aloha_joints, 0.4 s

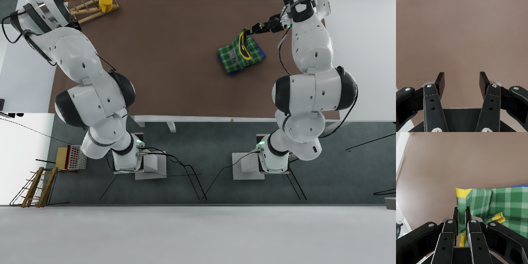R joints -67 -19 60 -132 71 106 -59, 509 -237 206, 14 75 -65, 42 -64 -65, 12. L joints 61 -28 -37 -129 -17 106 -42, 411 577 230, -1 0 -100, 98 -21 -1, 51. Camera -237 15 1139, 25 0 -97, 1 -100 0
[1.070, -0.481, -0.649, -2.253, -0.295, 1.857, -0.735, 0.58, -1.162, -0.332, 1.051, -2.301, 1.240, 1.843, -1.029, 0.13]

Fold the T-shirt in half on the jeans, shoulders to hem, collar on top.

[1.070, -0.481, -0.649, -2.253, -0.295, 1.857, -0.735, 0.58, -1.179, -0.315, 1.069, -2.298, 1.228, 1.856, -1.031, 0.00]
